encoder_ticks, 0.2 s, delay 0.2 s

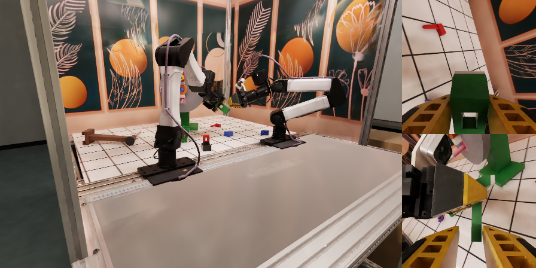R joints 43 22 20 -20 1 31, 187 -144 180, 71 59 -39, 41 -79 -47, 25. L joints -58 97 57 12 7 -58, 246 -121 167, 38 -81 -46, -28 -57 78, 34. Camera -667 608 328, 80 -54 -26, -55 -83 0
2543,2303,2279,1817,2062,2404,25,1392,3146,2701,2184,2123,1390,34

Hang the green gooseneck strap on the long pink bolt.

2541,2241,2309,1685,2065,2404,36,1397,3038,2643,2190,2115,1409,23
